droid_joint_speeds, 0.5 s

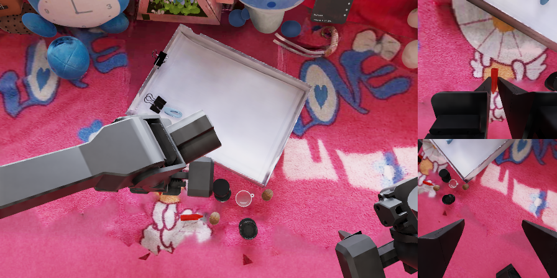R joints -24 49 45 -63 0 16, 140 -260 138, 28 26 -92, 44 -89 -11, 86. L joints 7 117 83 -56 0 -59, 197 64 29, 0 0 -100, 1 -100 0, 7. Camera 111 -28 698, 24 2 -97, 6 -100 0

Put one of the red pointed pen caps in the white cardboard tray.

[0.00, 0.00, 0.00, 0.00, 0.00, 0.00, 0.00, 0.21, 0.01, 0.62, -0.40, -0.07, 0.86, 0.97]
